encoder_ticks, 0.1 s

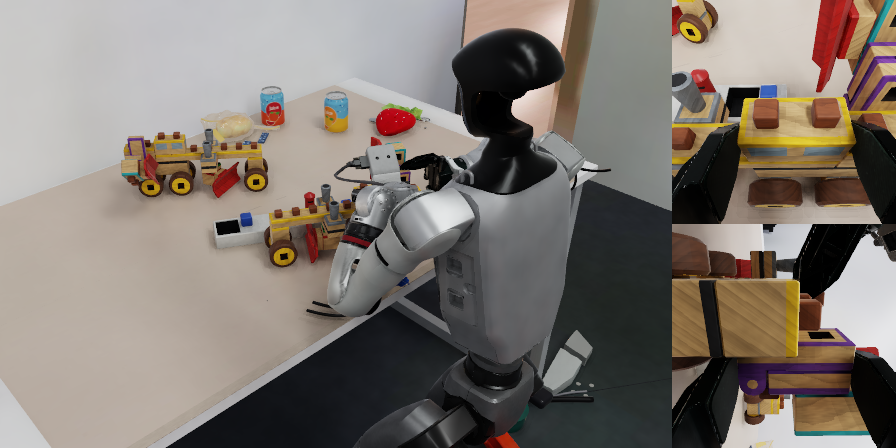R joints -37 -58 31 28 -62 -70 -38, 284 -95 106, 26 96 0, 0 1 100, 63. L joints -37 20 -28 -44 -87 63 74, 281 -14 117, 81 -39 -43, -43 -90 1, 63. Camera -525 738 754, 65 -54 -54, -64 -77 -1
1623,1384,2399,2366,1343,1257,1619,63,1628,2272,1734,1552,1064,2762,2889,63

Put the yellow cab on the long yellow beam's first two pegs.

1625,1383,2404,2362,1353,1260,1621,78,1630,2278,1741,1552,1059,2762,2877,50
